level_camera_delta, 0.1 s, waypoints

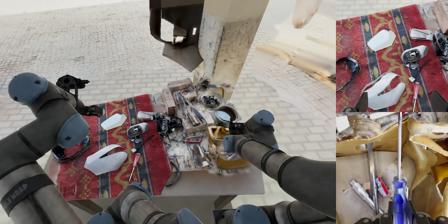R 396 872 518, -8 97 21, 7 -20 98, 22. L -324 527 431, -1 89 46, 100 -1 4, 87. Camera 1000, 0 76 65, 100 0 0

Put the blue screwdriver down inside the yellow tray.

R520550510498497498478
